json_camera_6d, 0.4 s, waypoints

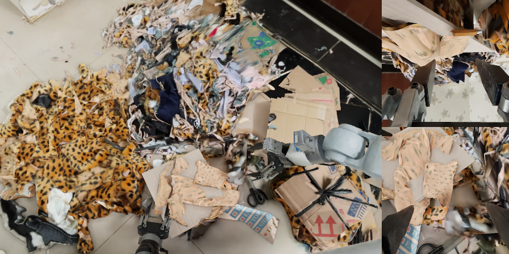R 179 110 1013, -69 22 69, 16 -88 44, 85. L -99 247 1035, 11 -58 80, -99 -12 6, 47. Camera 1181, 0 -38 -93
{"right": {"position": [0.179, 0.110, 1.013], "rotation": [-0.710, -0.413, -0.571, 0.158, -0.883, 0.442], "gripper": 0.085}, "left": {"position": [-0.099, 0.247, 1.035], "rotation": [-0.064, 0.803, 0.592, -0.991, -0.119, 0.055], "gripper": 0.047}}

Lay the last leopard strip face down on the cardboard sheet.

{"right": {"position": [0.179, 0.110, 1.013], "rotation": [-0.709, -0.413, -0.572, 0.157, -0.883, 0.443], "gripper": 0.086}, "left": {"position": [-0.112, 0.226, 0.982], "rotation": [-0.062, 0.803, 0.593, -0.991, -0.118, 0.056], "gripper": 0.048}}
